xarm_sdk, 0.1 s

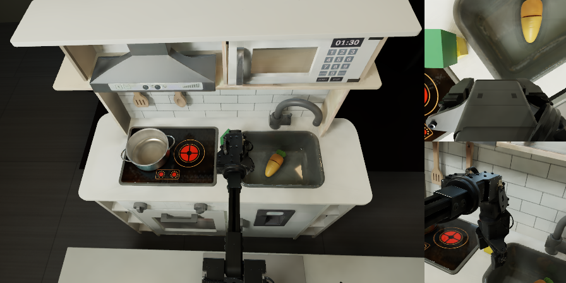R 316 -26 124, 14 -7 -99, -62 -79 -3, 50. Camera 0 -1 797, 49 5 -87, -1 -100 -7
arm.set_servo_cartesian([315.8, -26.1, 123.7, -178.0, -8.9, -38.3])
arm.set_gripper_position(840)

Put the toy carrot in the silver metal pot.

arm.set_servo_cartesian([321.4, -62.1, 114.4, -178.6, -8.6, -37.1])
arm.set_gripper_position(848)
